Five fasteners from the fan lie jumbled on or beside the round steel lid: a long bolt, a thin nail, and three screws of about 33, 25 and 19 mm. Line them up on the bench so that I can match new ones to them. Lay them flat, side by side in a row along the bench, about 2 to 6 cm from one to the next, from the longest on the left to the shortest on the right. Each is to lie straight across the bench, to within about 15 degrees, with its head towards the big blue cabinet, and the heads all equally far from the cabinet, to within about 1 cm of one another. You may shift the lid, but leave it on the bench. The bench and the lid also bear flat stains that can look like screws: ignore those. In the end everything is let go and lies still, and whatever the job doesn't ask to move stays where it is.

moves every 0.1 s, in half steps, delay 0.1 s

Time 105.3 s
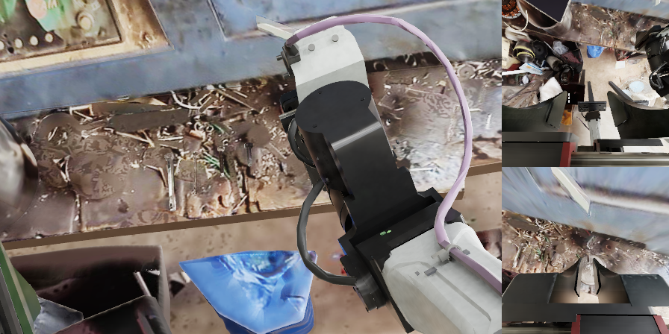C567 R486673331473551582595499531022 L434608274490587548598499522087

R499510504
R499514504498500499500
R500500500500500500500
hold
hold
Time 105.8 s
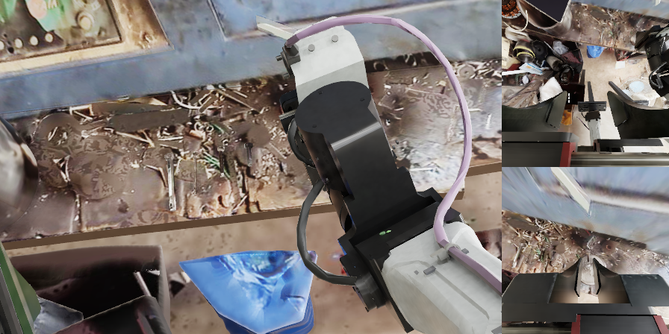C567 R486673332473551582595499531022 L434608274490587548598499522087

hold
R499496504502500501500
R497490507506500502500
R497490507506500502500
R495486509507500503500
R494482513509500505500
R493484512509500505500
R494484511509500505500
R494488511507500503500
R494492511506500502500
R494494511506500502500
R494496511
R495500509
R495502509503500503500
R497506507
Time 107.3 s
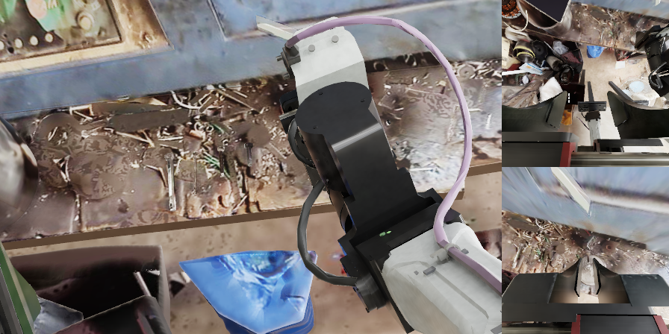C567 R486673332473550582595499531022 L434608274490587548598499522087

R497508507
R498512506500500500500
R498514506
R497518503
R500500500
